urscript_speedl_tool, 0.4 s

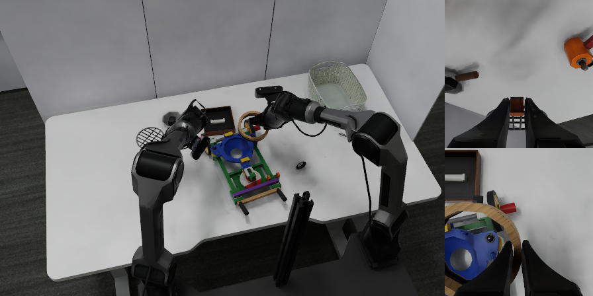R 141 1094 878, -10 89 45, 98 2 18, 8. L -162 1107 809, -42 87 27, -52 1 -85, 13. Camera 1231, 0 81 58, 100 0 0

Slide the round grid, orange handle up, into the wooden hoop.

speedl(in_tool([0.000, 0.001, 0.000, 0.00, 0.00, 0.00]), a=5) # right
rq_move(255) # right
speedl(in_tool([-0.013, -0.009, -0.034, 0.00, 0.07, -0.28]), a=5) # left
rq_move(255) # left
